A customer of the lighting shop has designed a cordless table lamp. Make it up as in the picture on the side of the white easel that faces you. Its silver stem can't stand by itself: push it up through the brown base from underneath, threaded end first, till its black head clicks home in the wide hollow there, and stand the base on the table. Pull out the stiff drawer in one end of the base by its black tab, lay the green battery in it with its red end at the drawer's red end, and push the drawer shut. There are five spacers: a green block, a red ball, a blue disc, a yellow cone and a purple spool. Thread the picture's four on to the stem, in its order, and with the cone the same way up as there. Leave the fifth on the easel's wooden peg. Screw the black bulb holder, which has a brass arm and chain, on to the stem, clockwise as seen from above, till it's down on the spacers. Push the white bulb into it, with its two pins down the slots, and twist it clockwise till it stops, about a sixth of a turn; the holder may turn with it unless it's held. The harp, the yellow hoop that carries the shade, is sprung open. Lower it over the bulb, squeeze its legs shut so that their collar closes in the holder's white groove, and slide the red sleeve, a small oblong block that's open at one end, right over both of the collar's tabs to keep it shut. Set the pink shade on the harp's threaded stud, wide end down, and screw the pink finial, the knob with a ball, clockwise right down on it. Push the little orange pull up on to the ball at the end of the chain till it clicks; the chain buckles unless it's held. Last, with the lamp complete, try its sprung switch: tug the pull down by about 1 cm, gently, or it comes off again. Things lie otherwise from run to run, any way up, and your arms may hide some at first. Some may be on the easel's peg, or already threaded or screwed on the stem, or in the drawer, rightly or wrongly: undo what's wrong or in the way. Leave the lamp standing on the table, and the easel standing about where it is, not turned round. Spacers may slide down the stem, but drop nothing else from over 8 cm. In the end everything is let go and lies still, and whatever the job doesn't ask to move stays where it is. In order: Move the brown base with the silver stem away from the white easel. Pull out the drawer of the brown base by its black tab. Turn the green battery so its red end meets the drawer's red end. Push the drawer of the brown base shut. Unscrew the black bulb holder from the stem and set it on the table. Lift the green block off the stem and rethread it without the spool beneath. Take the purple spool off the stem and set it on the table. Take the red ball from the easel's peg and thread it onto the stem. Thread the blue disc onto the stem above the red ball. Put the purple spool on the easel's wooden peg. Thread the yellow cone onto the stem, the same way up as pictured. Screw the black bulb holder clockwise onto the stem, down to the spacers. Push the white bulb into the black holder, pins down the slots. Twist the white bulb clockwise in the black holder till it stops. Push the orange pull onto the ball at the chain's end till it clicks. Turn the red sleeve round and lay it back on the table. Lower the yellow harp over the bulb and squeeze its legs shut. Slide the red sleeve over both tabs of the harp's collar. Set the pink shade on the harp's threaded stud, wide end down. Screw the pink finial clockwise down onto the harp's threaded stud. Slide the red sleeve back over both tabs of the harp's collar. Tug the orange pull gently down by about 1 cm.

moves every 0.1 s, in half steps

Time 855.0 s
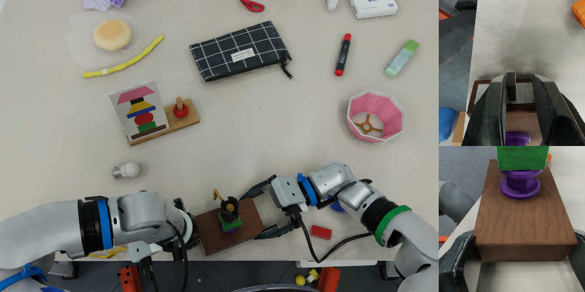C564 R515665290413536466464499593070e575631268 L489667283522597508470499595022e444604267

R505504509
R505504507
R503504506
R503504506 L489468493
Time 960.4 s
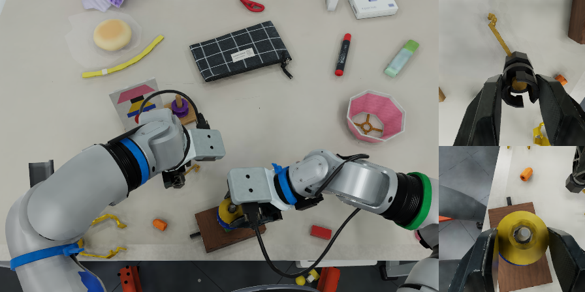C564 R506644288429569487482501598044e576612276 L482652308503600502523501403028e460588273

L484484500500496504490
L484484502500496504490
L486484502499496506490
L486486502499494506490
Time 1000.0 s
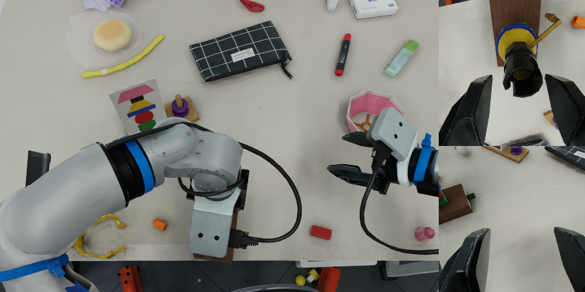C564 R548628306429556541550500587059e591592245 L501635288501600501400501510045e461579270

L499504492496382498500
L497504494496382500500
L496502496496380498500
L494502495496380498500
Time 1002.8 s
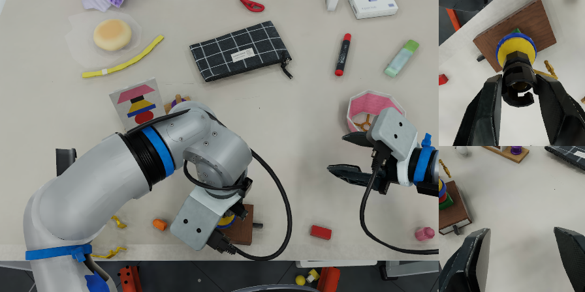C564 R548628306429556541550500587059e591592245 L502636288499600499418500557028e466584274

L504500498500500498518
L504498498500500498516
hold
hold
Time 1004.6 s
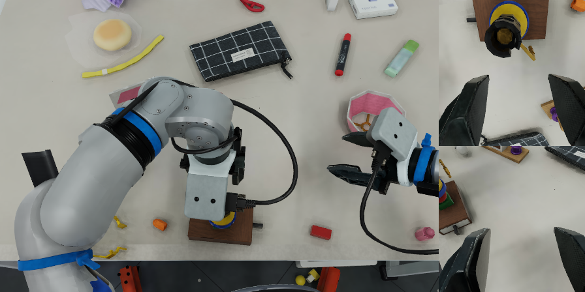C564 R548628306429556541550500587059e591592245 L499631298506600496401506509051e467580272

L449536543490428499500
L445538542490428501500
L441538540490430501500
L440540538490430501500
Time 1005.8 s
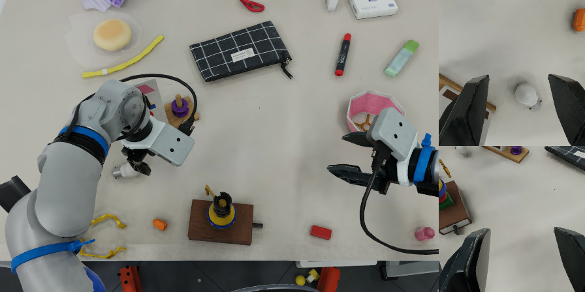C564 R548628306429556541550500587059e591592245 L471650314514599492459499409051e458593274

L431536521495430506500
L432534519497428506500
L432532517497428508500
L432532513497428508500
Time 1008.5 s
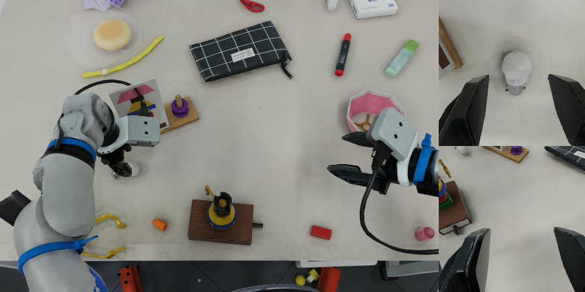C564 R548628306429556541550500587059e591592245 L457658317514599497514495401051e456600274

L492500501
L492500501
L492500501
L494500499
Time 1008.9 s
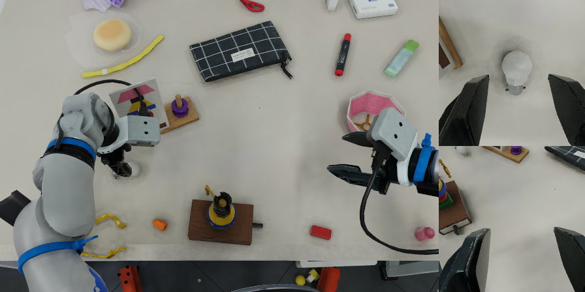C564 R548628306429556541550500587059e591592245 L457658317514599497514495401051e456600274

L492500499
L492500499
L492500501
L492500501
L492512501512498499500
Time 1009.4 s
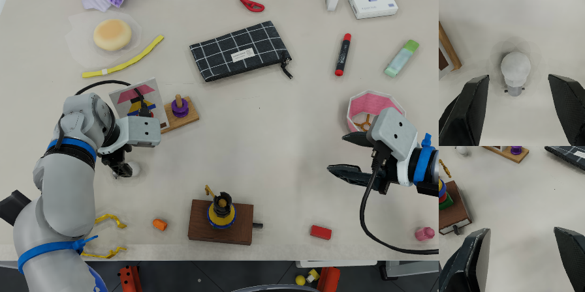C564 R548628306429556541550500587059e591592245 L457659317515599498514496401051e455599273

L492526501525498495500
L494536497531498489500
L502542498531500489500
L504540502521502494500
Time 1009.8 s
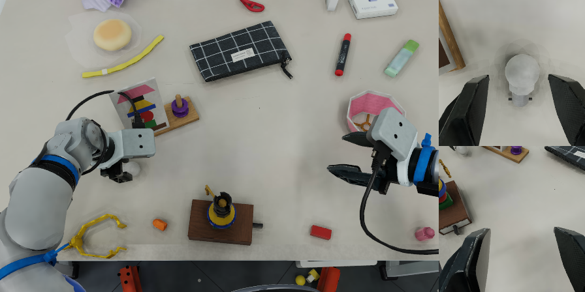C564 R548628306429556541550500587059e591592245 L457664317521597515517512402051e448598270

L506540503510502499500
L502524504
L498510504
L496502502502502502460
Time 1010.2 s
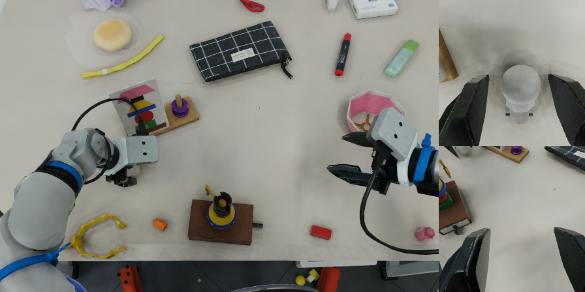C564 R548628306429556541550500587059e591592245 L458668317522596518517514402044e448600270

L496502502500502502460
L496502500500502502462
L494502499500502504469
L496504500500502504469
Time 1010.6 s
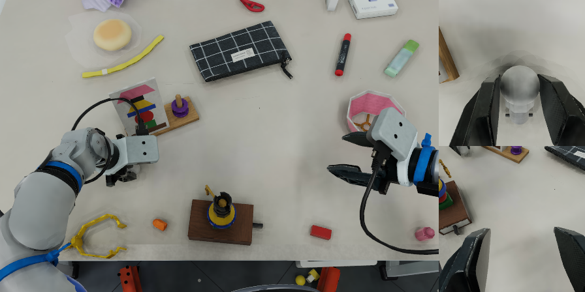C564 R548628306429556541550500587059e591592245 L458668318522596518516514402031e448599269

L496504500500502504469
L496480500
L496456500
L496440498
L492440495
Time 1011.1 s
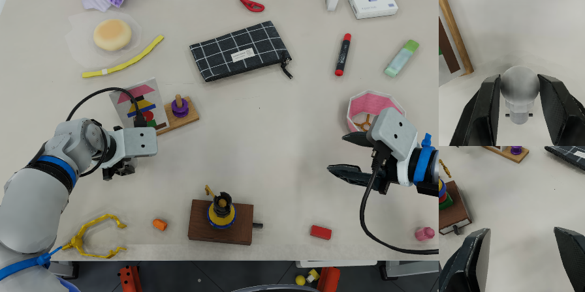C564 R548628306429556541550500587059e591592245 L458660318522596518516515402031e448595268

L493466493
L492488495
L492502495
L492500499
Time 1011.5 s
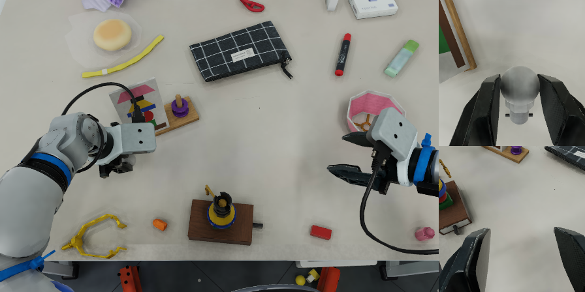C564 R548628306429556541550500587059e591592245 L458657318522596517516514402031e447593268

L492500499
L492500501
L492500501
L492500501
L492500501
L492500501
L494500501
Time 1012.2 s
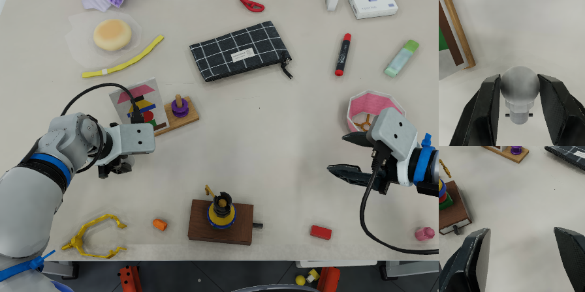C564 R548628306429556541550500587059e591592245 L458657317521596517516514402031e447592267

hold
hold
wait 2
L519482496506500485490
L537464492511498469490
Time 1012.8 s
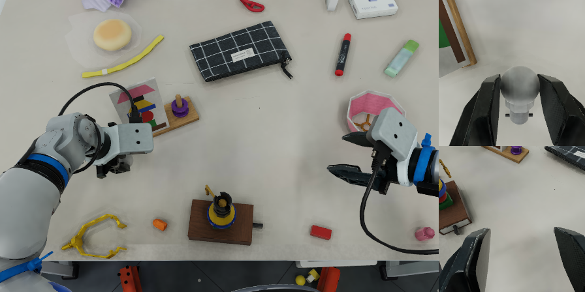C564 R548628306429556541550500587059e591592245 L458655317524595519517515403031e446592266

L552454484515496457490
L564454481515498453490
L567456475515498453490
L567454475513498451490
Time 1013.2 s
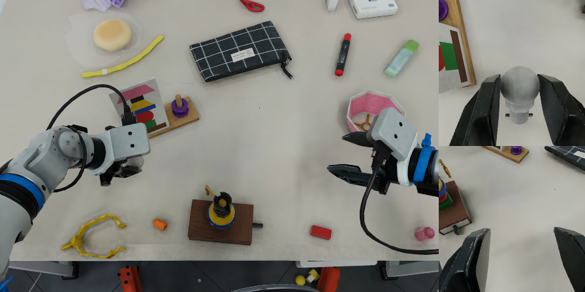C564 R548628306429556541550500587059e591592245 L466648314545585528524519405031e440589259

L567452473513498451490
L567450473513498451490
L568448471515498451490
L568446471515498451490
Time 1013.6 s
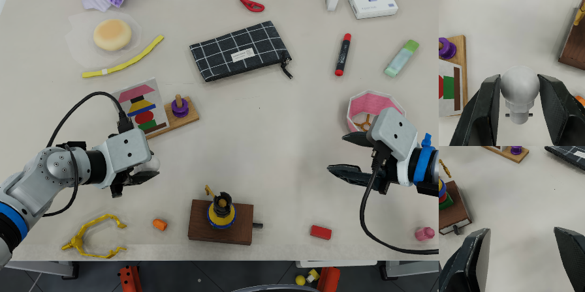C564 R548628306429556541550500587059e591592245 L475640309564567536532519407031e435589252

L568446469513498453490
L566446467511498453490
L564444465511496451490
L564442463511496451490
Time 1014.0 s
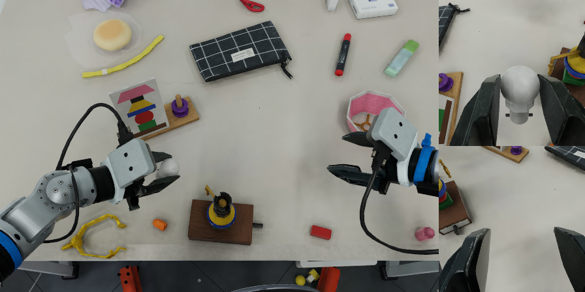C564 R548628307429556541550500587059e591592245 L485631304578546543540517410031e433590246

L564438463511496451490
L565436461511496451490
L565436457509496451490
L566436453508498449490
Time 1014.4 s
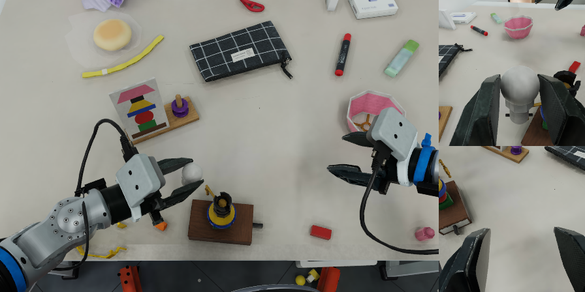C564 R548628307429556541550500587059e591592245 L495622298585520548547512412031e431592244

L553452460505498458490
L538470468501500470490
L529484473500502480490
L525490477500502484490
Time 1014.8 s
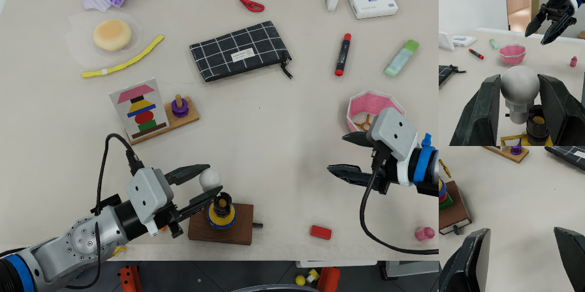C564 R548628307429556541550500587059e591592245 L501616294587505550550506413031e431593245

L520492480498502486490
L518494480497502488490
L516496482497502488490
L518496480497502488490
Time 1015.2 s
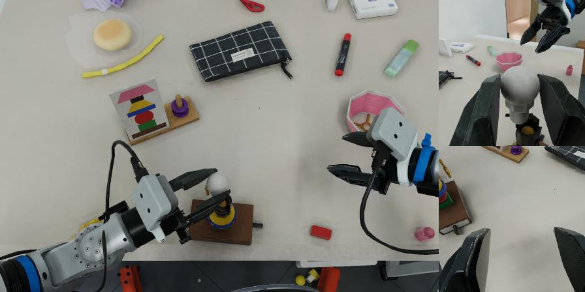C564 R548628307429556541550500587059e591592245 L503615292587500550550504413031e432594246

L514496483497500492490
L509498487497502494490
L505500490
L503502492
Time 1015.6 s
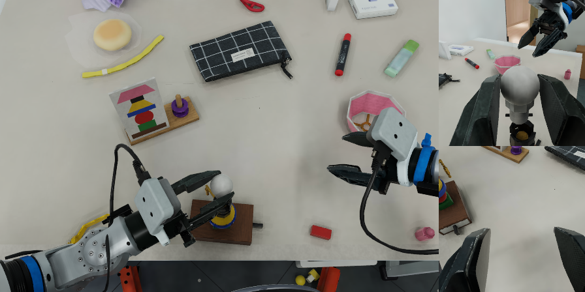C564 R548628307429556541550500587059e591592245 L504615292586498550550503414031e432594247

L503502492
L503502492
L503502492
L503502492
L503502492
L503502494
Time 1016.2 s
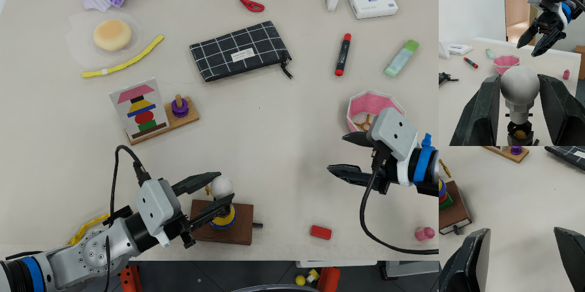C564 R548628307429556541550500587059e591592245 L504615291587498550550501413031e432595247

hold
hold
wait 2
L502512498500496500490
L502522500502492500490
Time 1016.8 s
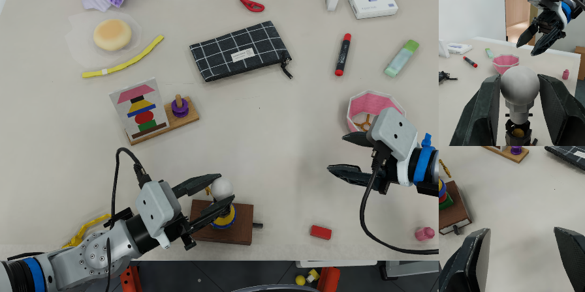C564 R548628307429556541550500587059e591592245 L504616291586498551551501414031e432595248

L502524500502492500490
L502520500
L500518502
L500516502
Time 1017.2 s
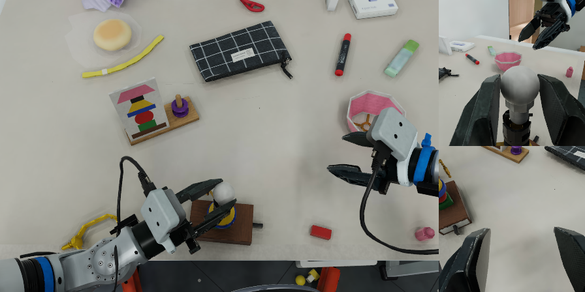C564 R548628307429556541550500587059e591592245 L505620291585497553553501415031e432598250

L498516502
L498518500
L500518500
L500514500
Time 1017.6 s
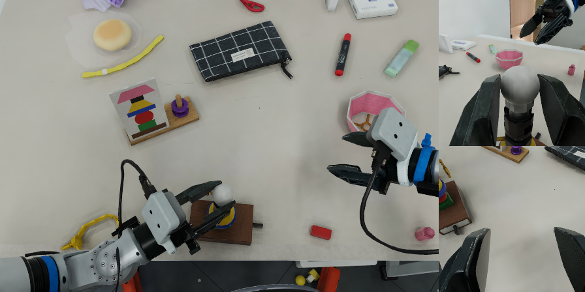C564 R548628307429556541550500587059e591592245 L505623291585497553553501415031e433600251

L500508500
L500504500
hold
L500504498
L500504498
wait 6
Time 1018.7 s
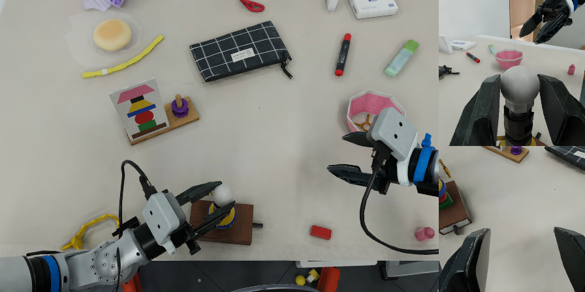C564 R548628307429556541550500587059e591592245 L505623291585497553553502415031e433600251

hold
L500502500500500500516
L500502500500500500516
L500502500500500500514
hold
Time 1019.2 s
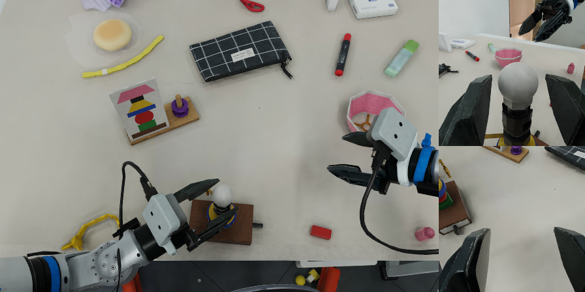C564 R548628307429556541550500587059e591592245 L505624290585497553553501415046e432600251

hold
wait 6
R483492494511480493491 L470482481500500502500
R463486488523462488491 L440468463502500504500
R451484485534446482495 L433494465503506526500
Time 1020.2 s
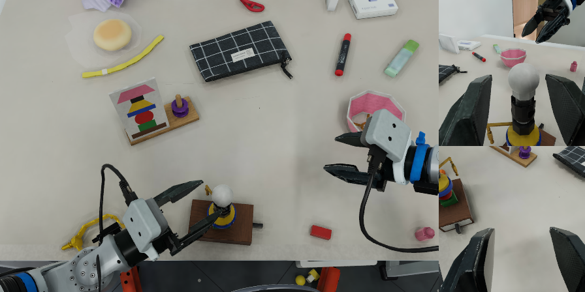C564 R545627306425556536539492592051e591594247 L497620288584498554554506416046e430597243

R448486482536444480500 L452534479501516546500
R450488482535444478500 L461562492499520562500
R452488483535444478500 L454570501499516566500
R454490483535444476500 L451566503501516566482
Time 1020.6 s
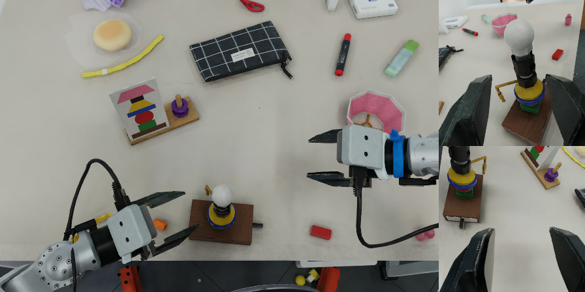C564 R536624303422559521503471596051e591599253 L490628286586526544539524411043e429593233

R456494483535446476500 L449564502503518567482
R455494485535446476500 L447558506501518566489
R455494485535446476500 L443554508501516568500
R455496485535448474500 L441550508501516568500
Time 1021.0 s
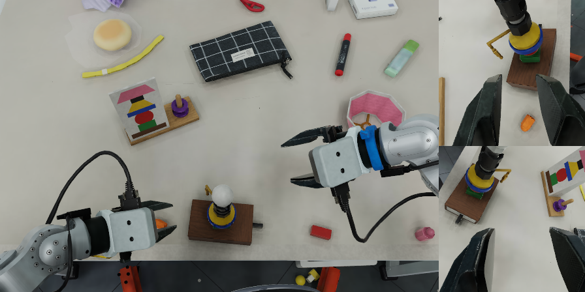C564 R527622300425565508468453582051e588603262 L482638286574558535515536408029e430592232

R457500485535450474500 L441548508501516568500
R456502483535450474500 L439546507501516568500
R454502483535448476500 L439542509503518569500
R453500485535450476500 L437540509503518567500
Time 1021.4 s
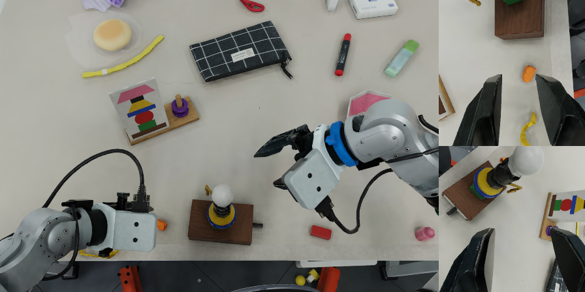C564 R519621298432573501442445560051e583604270 L473645286552580529493538408029e430591234

R453498485535450474500 L439536509501518566500
R457498485535450474500 L439534509501516566500
R459498485535450474500 L438532511501516568500
R461500486535450472500e448460531 L434530511503516569500
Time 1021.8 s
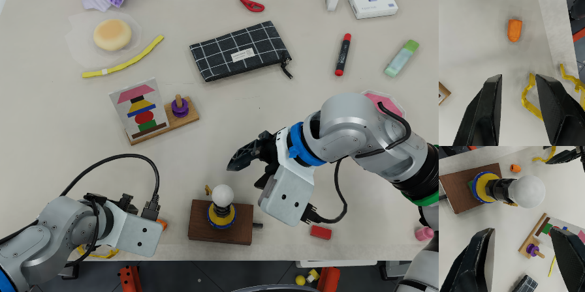C564 R510619295445583497418447522051e572602279 L463652287517596523464528411029e431590241

R464498484535450472500e447452526 L433530509501516568500
R470502483534450469500 L453518507501510544500
R472506483530450467500 L475506505502502522500
R479502488532450467500 L488500503501498506500
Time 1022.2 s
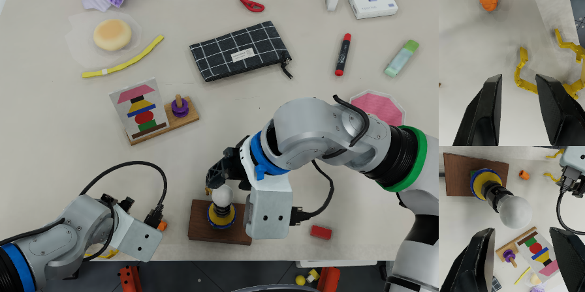C564 R503618292460592500409461485051e563595283 L457655288496597523452518414029e433589246

R487500491532452467500e447452504 L492500501
R497500494532452465500e456442493 L494500501
R503502494532450463500 L496500500
R503504492528450465500 L496500500
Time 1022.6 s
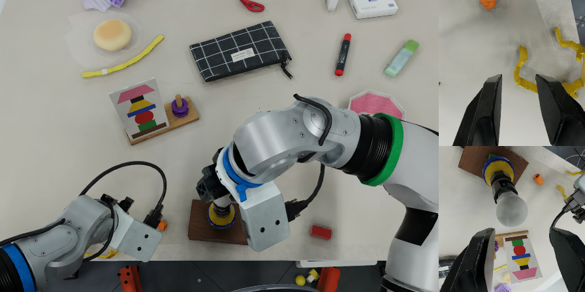C564 R501617291477597511414485452051e555586282 L456655288495597523452518414029e433589246

R507502495528450465500 L496500502
R506502499517468476500 L496500502
R506504501506486487500 L496500502
R502504500 L496500500
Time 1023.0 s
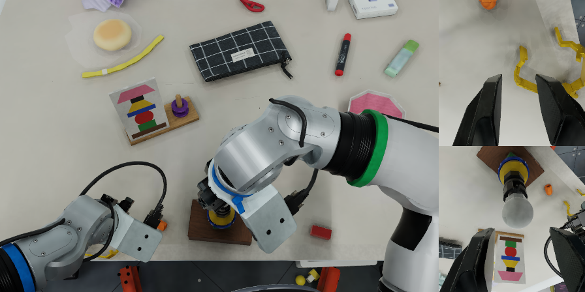C564 R502617290487598516423500437051e550581281 L456655288495597523452518414029e433589246

hold
hold
L496500502
L496500502
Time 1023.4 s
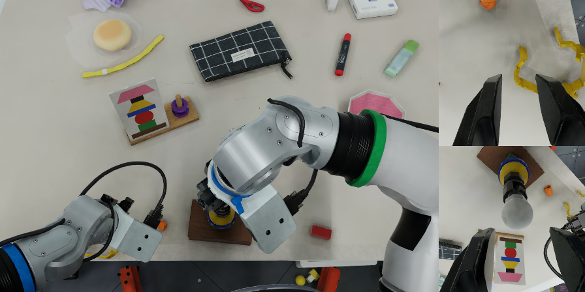C564 R502617290487598516423500436051e550581281 L456655288495597523452518414029e433589246

hold
hold
hold
R502510500491500493500
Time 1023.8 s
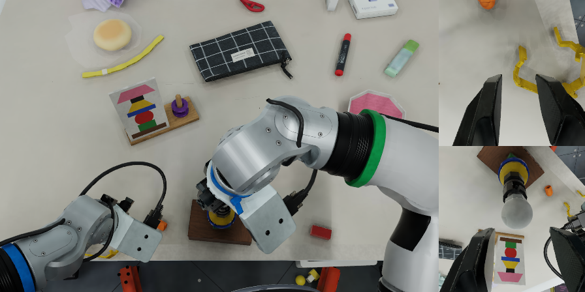C564 R502617290488598516423501437051e549581281 L456655288495597523452518414029e433589246

R506518501484500484500
R508528501476500479500
R510530503476500477500
R508532503483500486500
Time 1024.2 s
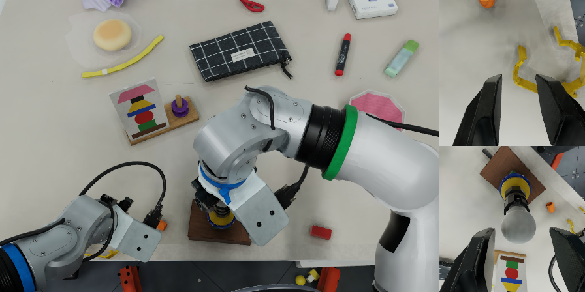C564 R502622290499600504423502436051e544580280 L456655288495597523452518414029e433589246

R506530503491502493500
R506518503e498494496
R506512505e498492496
R506506503502498498460
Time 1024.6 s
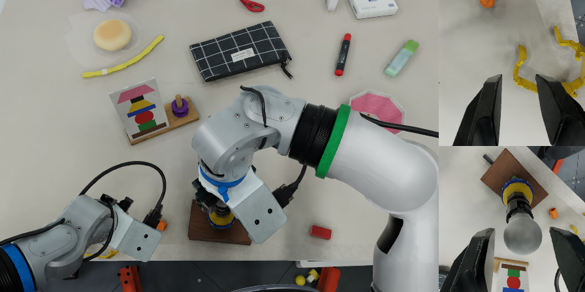C564 R503624290501600501422502437044e543579280 L456655288495597523452518414029e433589246

R502504502500500498460
R504502502502500498463
R504502502500500498470
R502502500500500500470
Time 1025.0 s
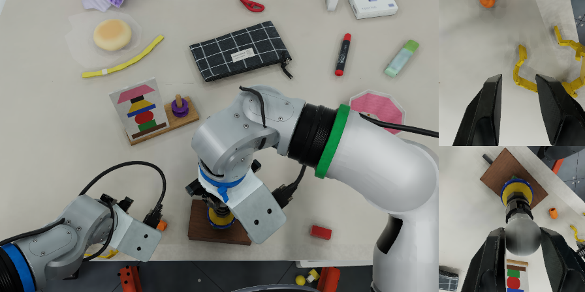C564 R503625290501600501423502437032e543579280 L456655288495597523453518414029e433589246

R502502500500500500470
R502508500
R504516502
R504520500
R504522500e494492495
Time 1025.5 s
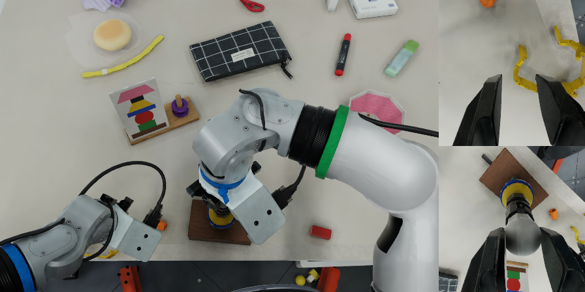C564 R502626290500600502423501437032e543579280 L456655288495597523453518414029e433589246

R502516500e493490493
R504516500
R504516498496544496490
R504516498496588496490
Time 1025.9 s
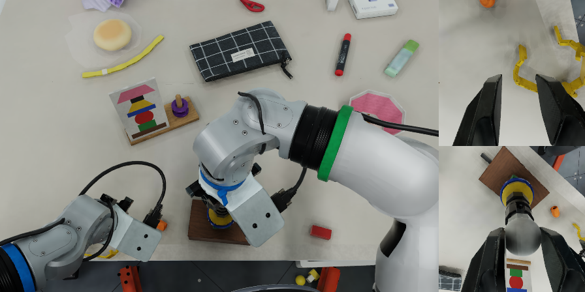C564 R502626290500600503416502446032e543576278 L456655288495597523453518414029e433589246

R506518499494622497490
R506518499494630499490
R504518498494632501490
R504518496494632501490
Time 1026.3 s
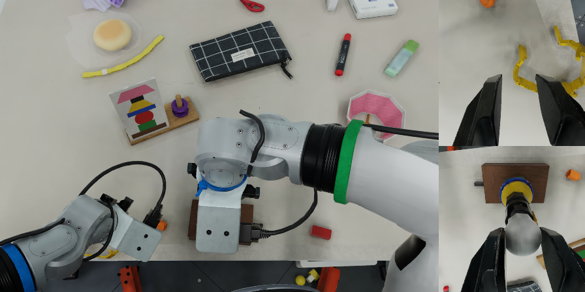C564 R503626290501600502402501518032e544570272 L456655288495597523453518414029e433589246

R504518496494632501490
R504518498494632501490e479496494
R506518501494588499490e487506505
R512518503494546497490
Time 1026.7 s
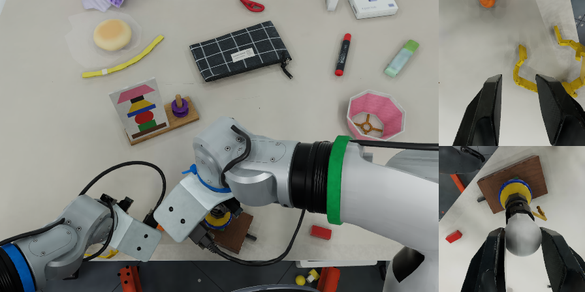C564 R502626289498600501430498572032e541567269 L456655288495597523453518414029e433589246

R514506500495514493490
R512492499495506493490
R512494499495504493490
R508496501
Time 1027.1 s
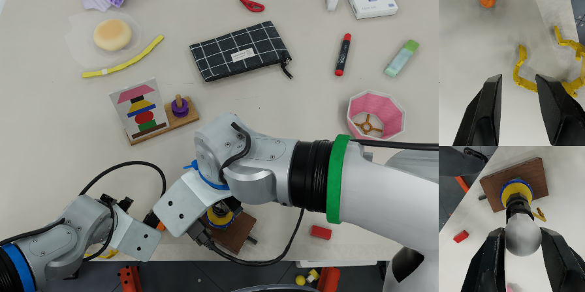C564 R503625289499600500434500575032e541567269 L456655288495597523453518414029e433589246

R506502501
R506502503
R506502503
R506502503
R506502503
R506502503
R506502503
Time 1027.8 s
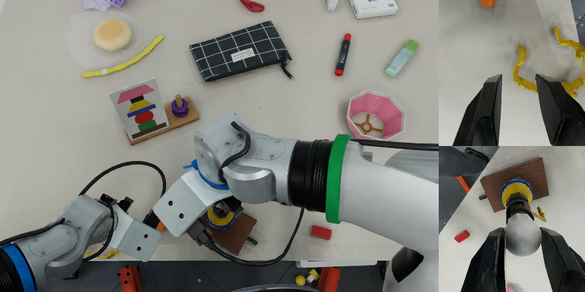C564 R503625289500600499434501575032e541567269 L456655288495597523453518414029e433589246

R504502500
hold
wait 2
R502502500500500500520
R502502500500500500520
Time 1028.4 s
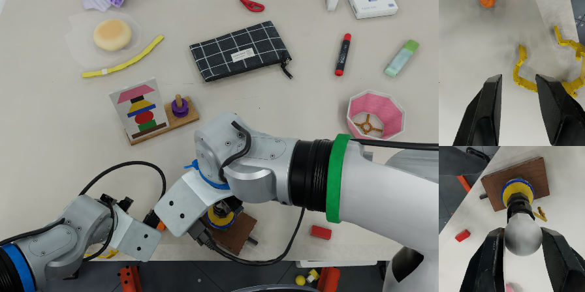C564 R503625288500600499434501575033e541567269 L456655288495597523453518414029e433589246

R502502502500500500517
R500500504
R500498504
R498498504
R498498504
R497498506
R497498506
R497498506
R497498506
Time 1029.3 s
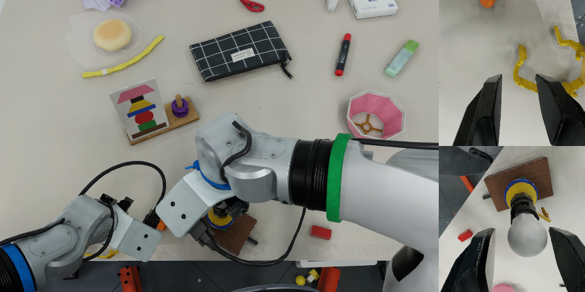C564 R504626288501600497434503575050e541567269 L456655288495597523453518414029e433589247

R497498506
R498498504
R498498504
R498498504
R498498504
R498498504
R498498504
R498498504
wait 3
R502470502500502504500 L528506501
R504440502497504506500 L556514502
R504436502497504506500 L562514503
R507460507491506513500 L563516499
